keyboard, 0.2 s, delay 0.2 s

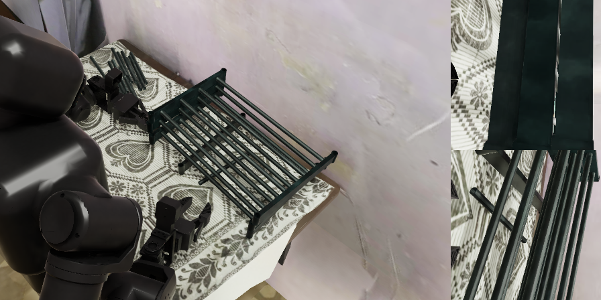R -70 983 698, 38 31 87, 92 0 -40, 43. L -212 1009 1008, 83 23 -51, -52 0 -85, 0. Camera 1034, 0 74 67, 100 0 0

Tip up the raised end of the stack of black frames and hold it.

R> a4 f2 w3 l1 x1 L> a1 w1
